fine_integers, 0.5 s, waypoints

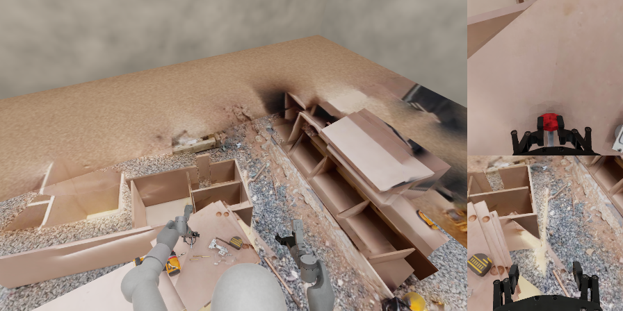R 462 -226 304, 81 11 -58, 13 -99 0, 70. L 560 261 77, 26 -8 -96, 0 -100 9, 18. Camera -66 48 1403, 69 -2 -72, 0 -100 2
46205,-22626,30430,-27282,-1707,-14160,7040,56005,26131,7727,30285,152,4082,1753

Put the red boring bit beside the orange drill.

46205,-22626,30430,-27282,-1707,-14160,7040,55607,27570,7098,29951,-5420,3481,0
